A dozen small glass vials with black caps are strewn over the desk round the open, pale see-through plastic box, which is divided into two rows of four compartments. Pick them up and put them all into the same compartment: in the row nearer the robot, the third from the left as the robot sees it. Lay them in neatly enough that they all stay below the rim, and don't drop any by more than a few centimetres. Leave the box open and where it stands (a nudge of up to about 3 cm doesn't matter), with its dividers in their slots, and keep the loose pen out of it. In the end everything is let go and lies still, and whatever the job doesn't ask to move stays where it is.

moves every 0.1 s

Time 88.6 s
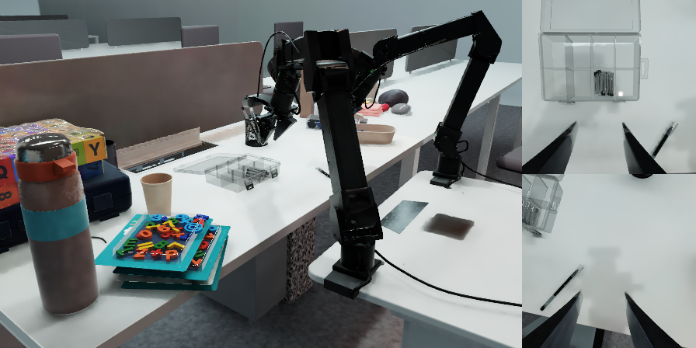C521 R559586575456587521543499590048 L506588541474594522564499577049

hold
hold
hold
hold
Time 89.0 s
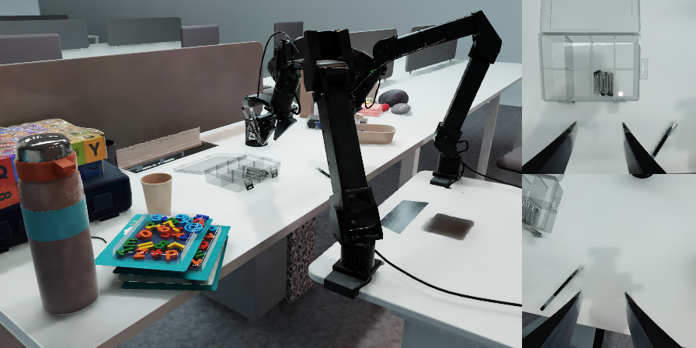C521 R559586575456587521543499590048 L506588541474594523564499577049

hold
hold
hold
hold
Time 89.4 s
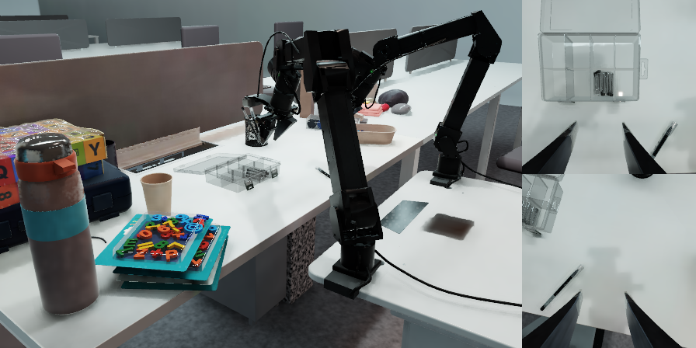C521 R559586575456587521543499590048 L506588541474594523564499577049

done
